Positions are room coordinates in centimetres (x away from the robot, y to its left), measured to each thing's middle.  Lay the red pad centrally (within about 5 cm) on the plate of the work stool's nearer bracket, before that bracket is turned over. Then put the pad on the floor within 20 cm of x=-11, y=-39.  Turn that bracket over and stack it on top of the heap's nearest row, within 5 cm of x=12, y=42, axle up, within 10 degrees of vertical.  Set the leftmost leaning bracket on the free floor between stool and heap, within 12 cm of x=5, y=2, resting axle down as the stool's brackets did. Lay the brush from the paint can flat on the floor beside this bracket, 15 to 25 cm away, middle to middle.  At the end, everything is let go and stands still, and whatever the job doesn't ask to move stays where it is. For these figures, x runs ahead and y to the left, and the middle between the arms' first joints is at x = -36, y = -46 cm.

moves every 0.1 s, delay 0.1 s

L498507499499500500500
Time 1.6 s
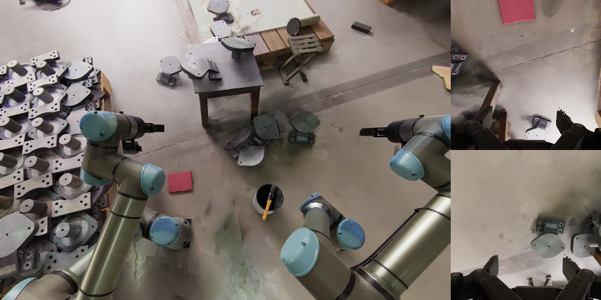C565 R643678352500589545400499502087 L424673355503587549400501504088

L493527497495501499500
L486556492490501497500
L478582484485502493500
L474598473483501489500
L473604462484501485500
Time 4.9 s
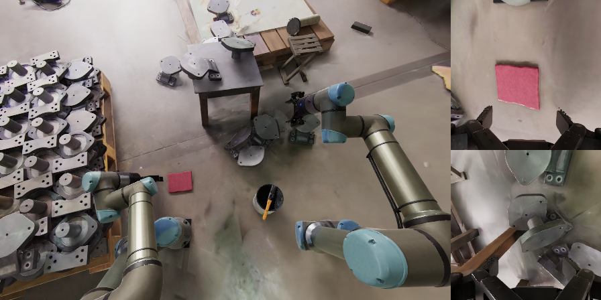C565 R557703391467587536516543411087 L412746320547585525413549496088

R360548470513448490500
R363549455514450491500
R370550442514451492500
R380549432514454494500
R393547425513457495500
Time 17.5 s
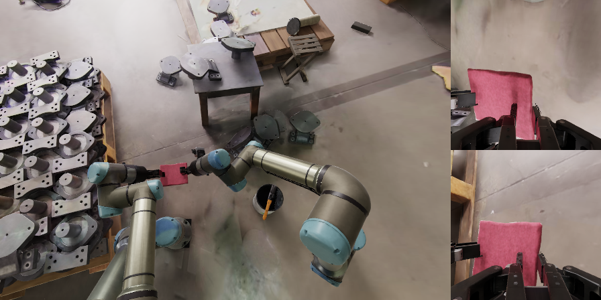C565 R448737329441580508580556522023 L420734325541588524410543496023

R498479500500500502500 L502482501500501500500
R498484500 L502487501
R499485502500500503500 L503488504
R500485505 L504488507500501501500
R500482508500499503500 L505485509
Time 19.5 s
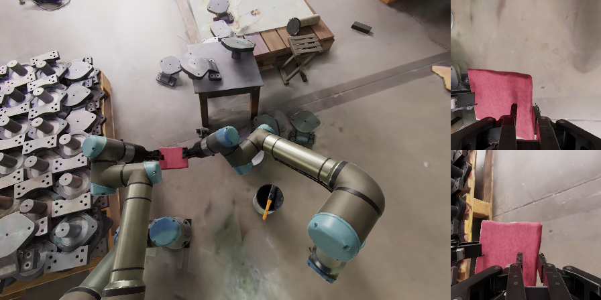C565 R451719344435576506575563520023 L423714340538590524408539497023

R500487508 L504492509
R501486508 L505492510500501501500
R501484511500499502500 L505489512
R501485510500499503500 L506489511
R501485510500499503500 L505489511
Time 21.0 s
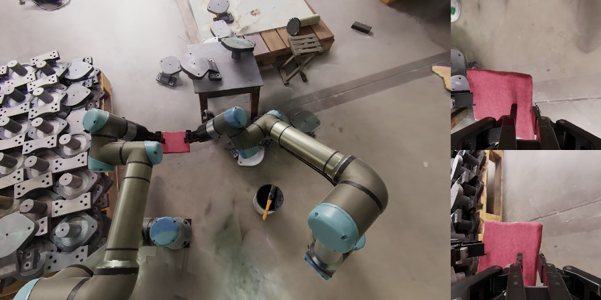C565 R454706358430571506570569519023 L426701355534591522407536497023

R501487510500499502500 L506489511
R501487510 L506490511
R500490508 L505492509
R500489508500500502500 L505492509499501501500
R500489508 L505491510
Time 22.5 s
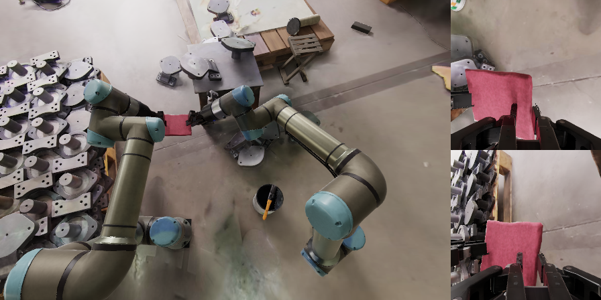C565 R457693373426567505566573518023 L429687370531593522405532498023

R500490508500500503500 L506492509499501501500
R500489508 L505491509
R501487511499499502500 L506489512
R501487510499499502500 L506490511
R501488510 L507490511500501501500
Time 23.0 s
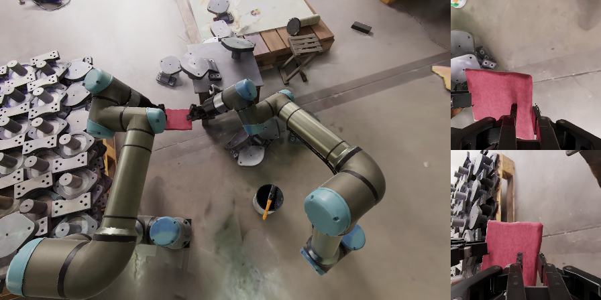C565 R458689378424565504565574517023 L431683375530593521405531499023

R500490507 L506492508
R501489507500499502500 L506492509
R501489508 L506492510
R501487510500500503500 L507490512
R500487510 L506490511499500500500
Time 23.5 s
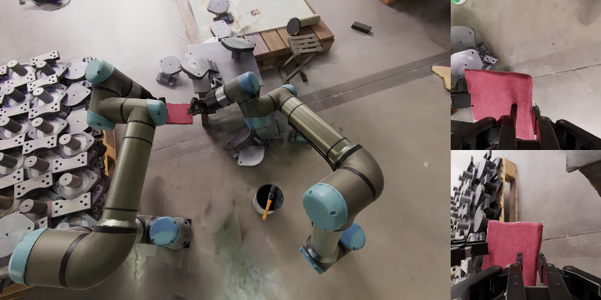C565 R460685383423563504563576517023 L432679380529593521405530499023

R501487509500500503500 L506490511
R500489507 L506492508499501501500
R501490507 L506492509
R500489508500499502500 L506491510
R501488510 L507490512
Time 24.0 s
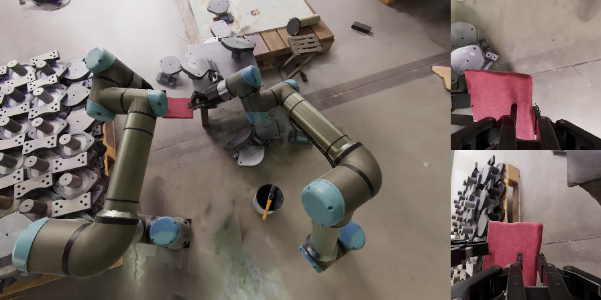C565 R460681388421562505561577517023 L433675385527594520404528499023

R501488510499499502500 L507490511499501501500
R501487510499499502500 L507490511
R500489507 L506492509
R500489507 L506492509
R500489507500500502500 L506492509
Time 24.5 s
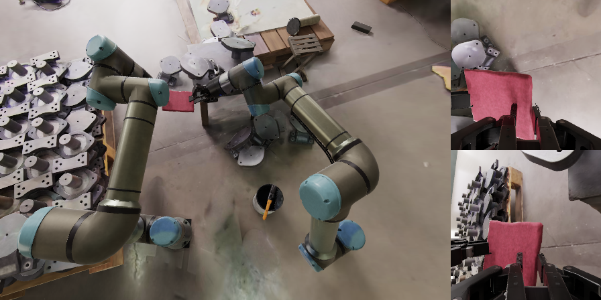C565 R461677393420560504560578516023 L434670390526594520404527499023

R501487510 L507490511
R501488510500500503500 L507490511500501501500
R501487510 L507490512
R500490507 L507493509
R500490507500499502500 L507494509
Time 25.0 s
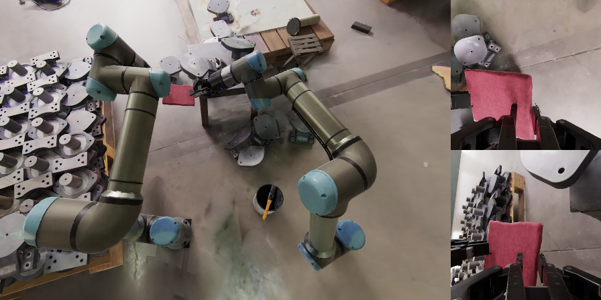C565 R463672398419558504558580515023 L435665395525595520403526500023

R501490508 L507493510499501500500
R502488510499499503500 L508491513
R502489510 L508492513499501501500
R502489510499499503500 L508492512
R500492507 L506495508
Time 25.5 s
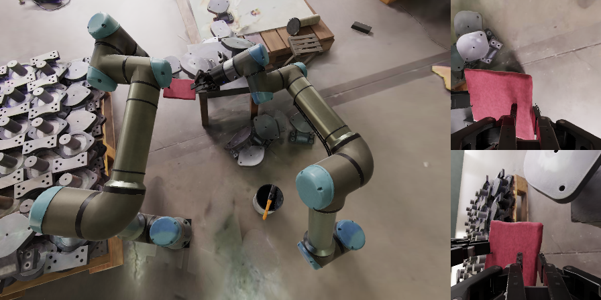C565 R464669403417556503556581515023 L436662400524595520403524500023

R501494508 L507497509
R502497509500500502500 L508500511499501500500
R504497513 L510499515
R504497513 L510500515499501501500
R504497513500499502500 L510500515
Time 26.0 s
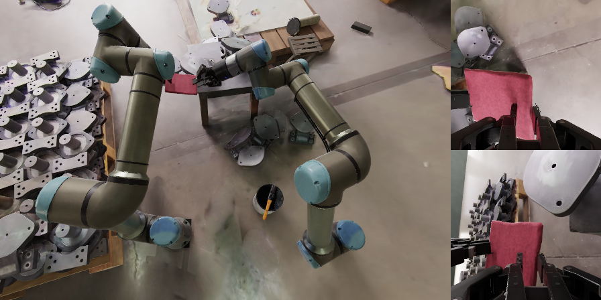C565 R466668409416555504555583514023 L438660406523595519403524500023

R502497507 L508500509
R501498507 L508501509
R502498509500500502500 L509502510500501501500
R504499513 L510502514
R504499513500500503500 L511502514
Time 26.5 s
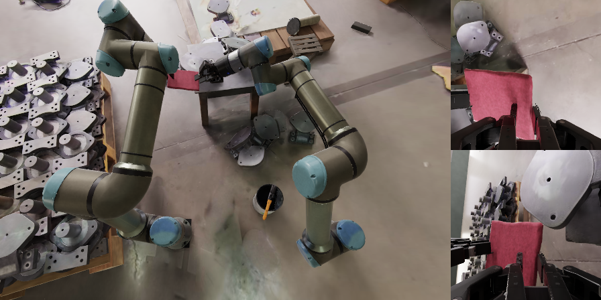C565 R468668414415553504553584513023 L440660412522596519402522500023

R504499513 L510502515
R503499509 L509502511499500500500
R503498508500499502500 L509502511
R503499509 L510502512499501501500
R504500513500499503500 L511503515
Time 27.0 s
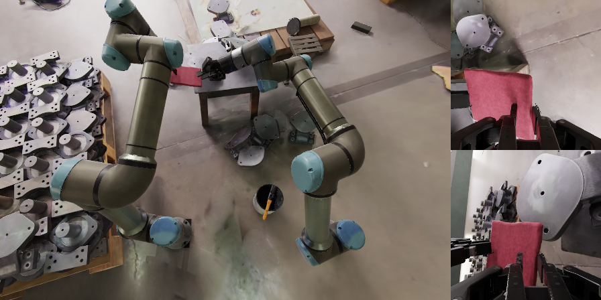C565 R470669420414551503551585513023 L442661418521596519402521500023

R504500513 L510503514
R504499513 L510503514
R502498509500500502500 L509502510499501501500
R503499509 L509502511
R503499510499500502500 L510502511
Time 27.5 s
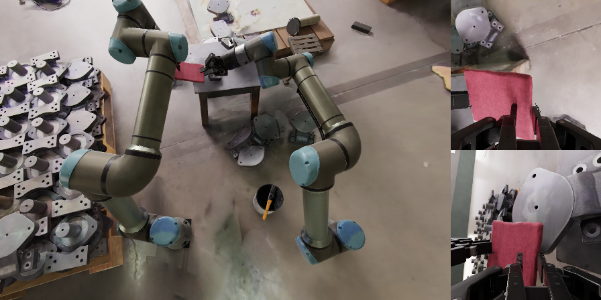C565 R472670426413549504549586513023 L445661424519596518402519501023

R504500512499499502500 L511503514
R504499513 L511503514
R504499512500499502500 L511503515499501501500
R502499509 L509503511
R502500509500499502500 L509503511
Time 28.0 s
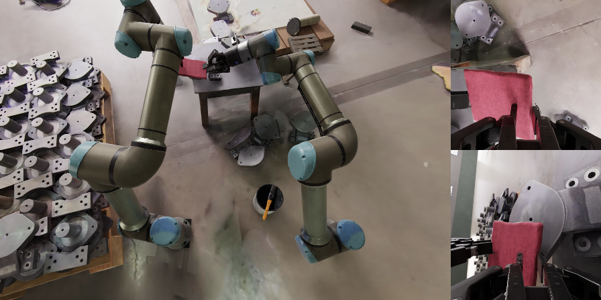C565 R475671433412547503547587512023 L447662431518597518402518501023

R502500510500499502500 L509504511
R504500512500500503500 L510504514
R503500511 L510504513499501501500
R503500510 L510504512
R501500507 L508503508
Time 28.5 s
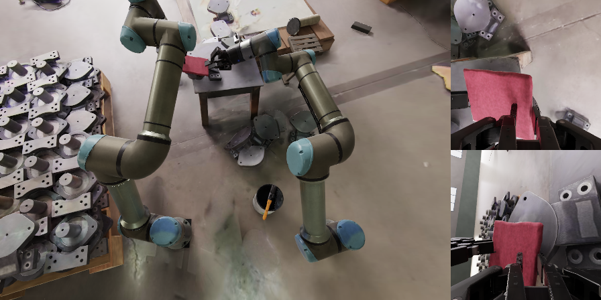C565 R477672439411545503546588512023 L449663437517597517401517501023

R499502503 L506506504
R498504502500499502500 L505508503
R498506502 L504510503
R497506501 L504509503
R497505501 L504510503
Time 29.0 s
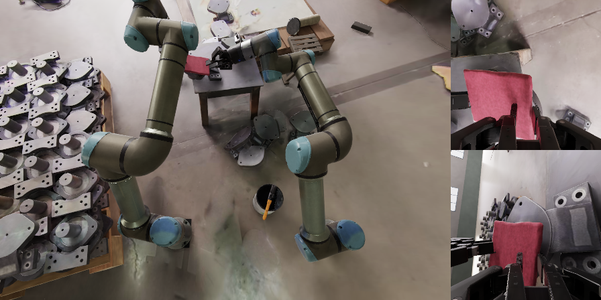C565 R477675441410544503544589512023 L450665439517597518401517501023

R498503500 L504507502
R497502499 L504507501
R496502497 L503507499
R496503497 L503508499
R496503496 L503505498
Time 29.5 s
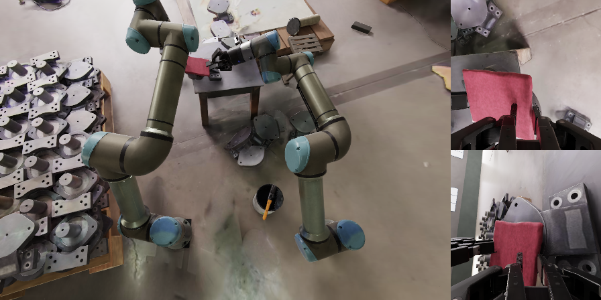C565 R477677442410544503544589512023 L449669440517597517401517501023

R496500496 L503501498
R497499496 L502500497
R499498497 L501499498
R500498497 L500499498
R501497497 L499498498
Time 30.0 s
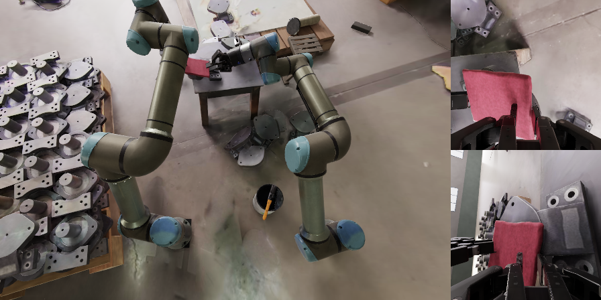C565 R477678441410544503544589512023 L449669439517597517402517502023

R502498498 L499498498
R501498498 L499498498
R502498499 L499498499
R503497499 L498498499
R504498499 L497498499
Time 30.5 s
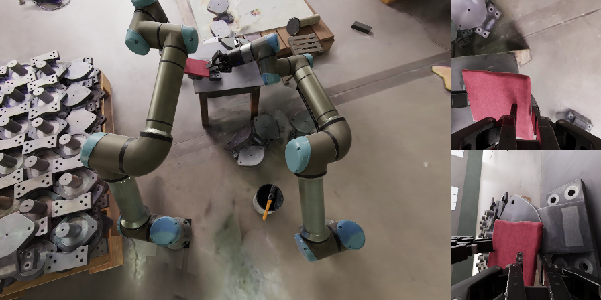C565 R477679441410544502544589512023 L448669439517597517402517502023

R504498500 L497499499
R503498500 L497499499
R503498500 L497498499
R503498499 L497498499
R504498499 L497498499
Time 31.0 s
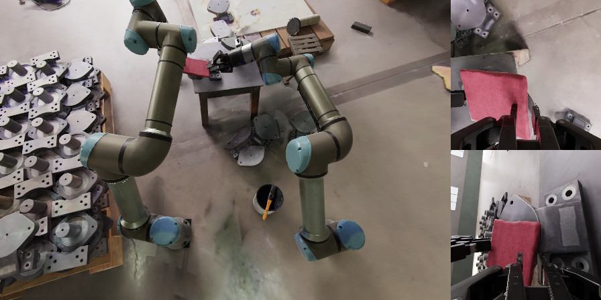C565 R478679441410544502544589512023 L447668439517597517402517502023

R503497500
R502497500
R501497500
R501498500
R501498500
R501498499
hold
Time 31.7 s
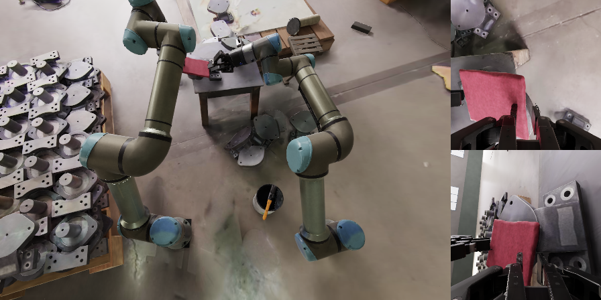C565 R479679441410544502544589512023 L447668439517597517402517502023

hold
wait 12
R499500501 L502501501
R498501501 L504501501
R497501501 L505502501
R496503500 L505502501
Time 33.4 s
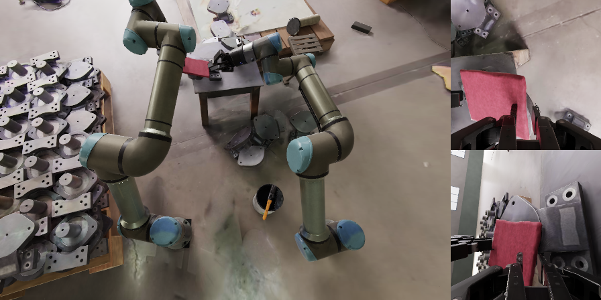C565 R479678441410544503544589512023 L447668439518597517402518502023

R496502500 L504502501
R497502500 L504501501
R497502501 L503501501
R497502501 L503501501
R497502501 L503501501
